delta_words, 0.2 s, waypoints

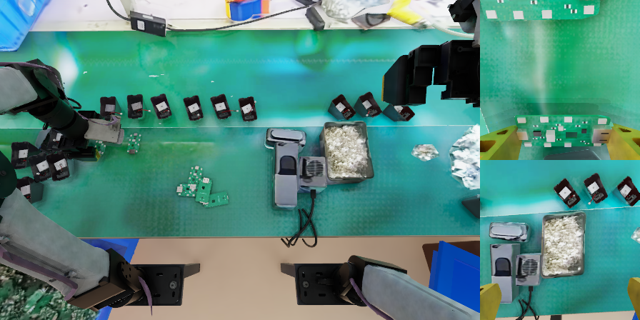R 270 255 218, 1 89 47, 100 0 -1, 94. L -390 538 280, -2 100 5, 1 5 -100, 60. Camera 561, 0 92 40, 100 0 0

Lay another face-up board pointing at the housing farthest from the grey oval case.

R right 0 L right 2 tipright 1 close 6
